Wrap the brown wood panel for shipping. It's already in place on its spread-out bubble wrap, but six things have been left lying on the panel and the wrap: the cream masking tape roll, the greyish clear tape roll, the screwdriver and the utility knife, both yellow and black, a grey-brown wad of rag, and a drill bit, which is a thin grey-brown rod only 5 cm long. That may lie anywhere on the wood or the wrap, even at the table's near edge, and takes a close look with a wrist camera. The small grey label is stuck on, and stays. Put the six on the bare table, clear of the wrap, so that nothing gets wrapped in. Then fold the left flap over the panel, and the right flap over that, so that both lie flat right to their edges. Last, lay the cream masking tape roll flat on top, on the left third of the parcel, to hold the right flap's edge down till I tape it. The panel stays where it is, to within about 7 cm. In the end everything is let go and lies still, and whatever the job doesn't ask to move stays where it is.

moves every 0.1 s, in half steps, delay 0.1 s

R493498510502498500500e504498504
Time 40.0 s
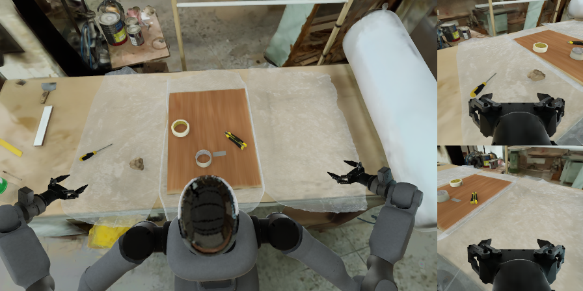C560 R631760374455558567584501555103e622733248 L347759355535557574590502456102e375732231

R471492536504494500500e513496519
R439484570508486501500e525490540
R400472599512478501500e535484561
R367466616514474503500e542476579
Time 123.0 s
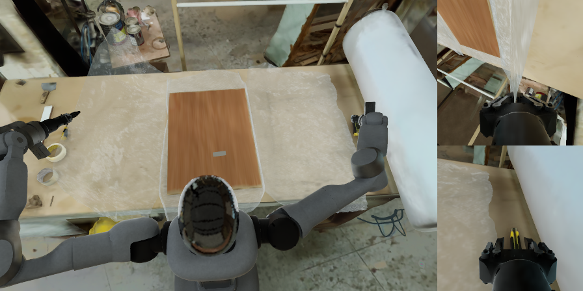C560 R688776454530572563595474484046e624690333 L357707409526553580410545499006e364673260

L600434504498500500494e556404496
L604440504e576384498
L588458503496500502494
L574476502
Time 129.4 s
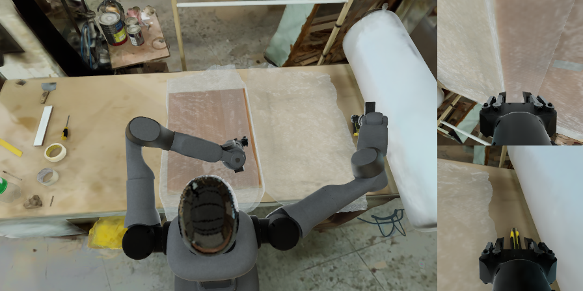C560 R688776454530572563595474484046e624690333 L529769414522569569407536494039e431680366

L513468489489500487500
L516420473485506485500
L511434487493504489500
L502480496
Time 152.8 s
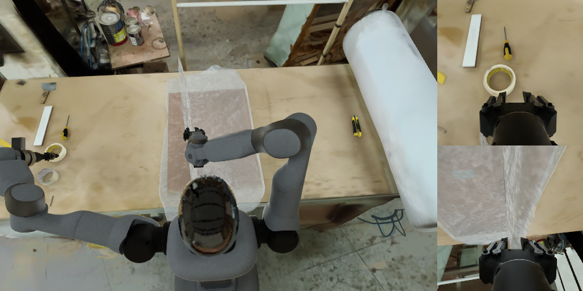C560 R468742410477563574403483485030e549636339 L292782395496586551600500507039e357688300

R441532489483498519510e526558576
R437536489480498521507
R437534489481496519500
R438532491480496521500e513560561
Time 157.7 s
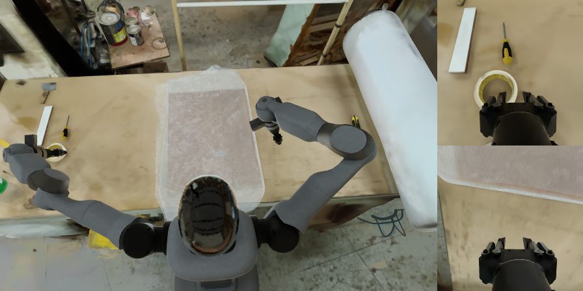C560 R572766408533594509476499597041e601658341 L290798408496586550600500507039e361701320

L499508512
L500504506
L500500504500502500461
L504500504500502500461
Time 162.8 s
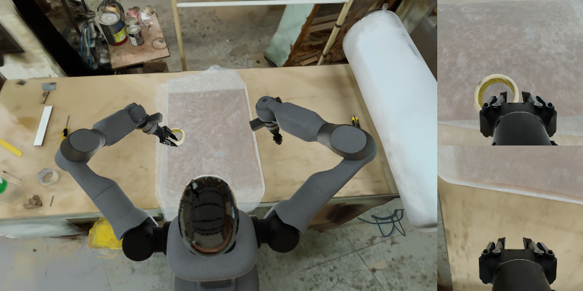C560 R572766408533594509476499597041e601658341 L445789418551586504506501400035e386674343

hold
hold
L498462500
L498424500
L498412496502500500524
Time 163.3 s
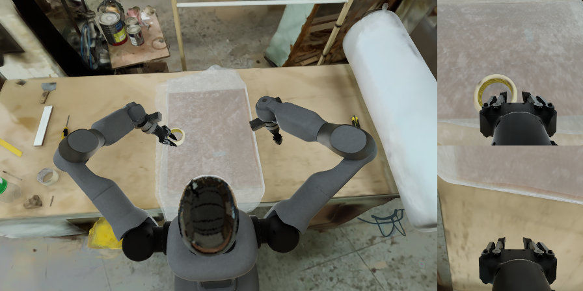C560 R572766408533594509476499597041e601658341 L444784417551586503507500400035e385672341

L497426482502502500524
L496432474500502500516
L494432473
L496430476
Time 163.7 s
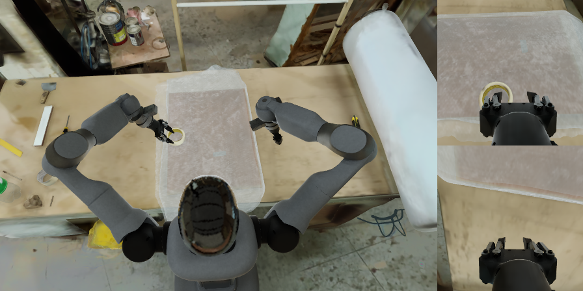C560 R572766408533594509476499597041e601658341 L443768414550586504506500400059e383665333

L496432476
L497460484
L498490494
L500504496
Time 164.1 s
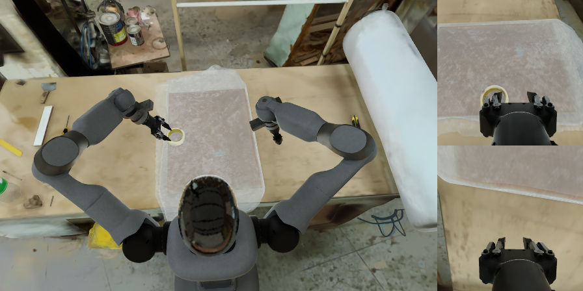C560 R572766408533594509476499597041e601658341 L443757410550586504506501400059e381660327

hold
hold
hold
hold
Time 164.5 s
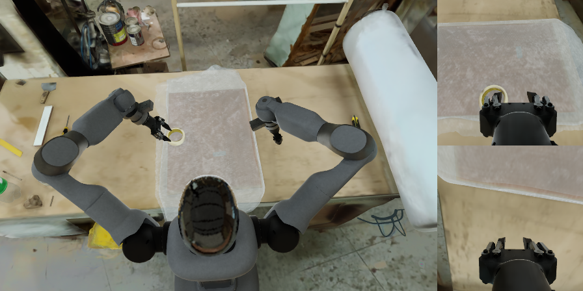C560 R572766408533594509476499597041e601658341 L443758410550586504506501400059e381660327

hold
hold
hold
hold
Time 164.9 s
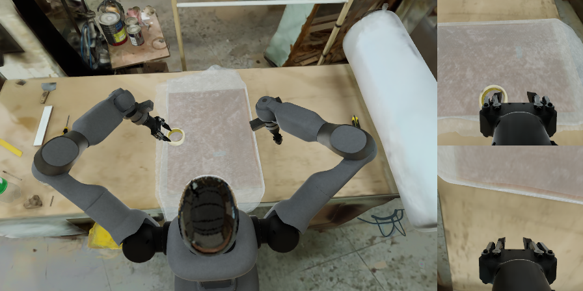C560 R572766408533594509476499597041e601658341 L443758410550586504506501400059e381660327

hold
hold
hold
hold
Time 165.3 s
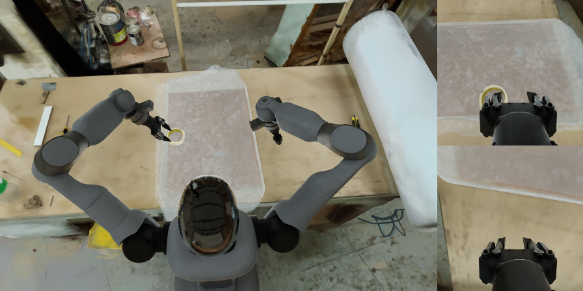C560 R572766408533594509476499597041e601658341 L443758410550586504506500400059e381660327

done
